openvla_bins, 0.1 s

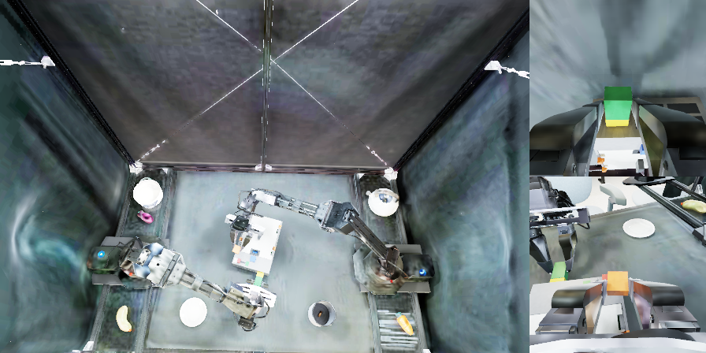R -103 266 1139, -33 94 13, -92 -35 17, 24. L -27 406 1148, 7 1 100, -96 -25 8, 24. Camera 1251, 2 -45 -89

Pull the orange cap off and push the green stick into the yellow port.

119 136 129 129 131 135 33 128 128 128 128 128 128 43
